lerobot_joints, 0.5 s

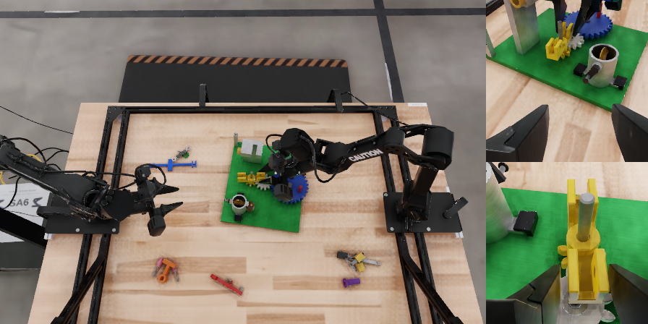R joints -19 104 46 16 -15 -13, 104 -32 50, -1 76 -65, 100 0 -1, 29. L joints -23 37 18 -15 -37 -23, 6 209 146, 31 -83 -46, -94 -34 0, 37. Camera -306 25 1042, 42 0 -91, 0 -100 -1
{"right_j1.pos": -18.5, "right_j2.pos": 104.5, "right_j3.pos": 46.3, "right_j4.pos": 16.2, "right_j5.pos": -14.8, "right_j6.pos": -12.8, "right_grip.pos": 37, "left_j1.pos": -22.8, "left_j2.pos": 37.4, "left_j3.pos": 17.6, "left_j4.pos": -15.1, "left_j5.pos": -36.9, "left_j6.pos": -23.2, "left_grip.pos": 46}

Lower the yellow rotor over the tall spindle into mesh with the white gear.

{"right_j1.pos": -15.8, "right_j2.pos": 80.7, "right_j3.pos": 38.8, "right_j4.pos": -1.6, "right_j5.pos": -8.8, "right_j6.pos": -7.4, "right_grip.pos": 44, "left_j1.pos": -22.8, "left_j2.pos": 37.4, "left_j3.pos": 17.6, "left_j4.pos": -15.1, "left_j5.pos": -36.9, "left_j6.pos": -23.2, "left_grip.pos": 46}
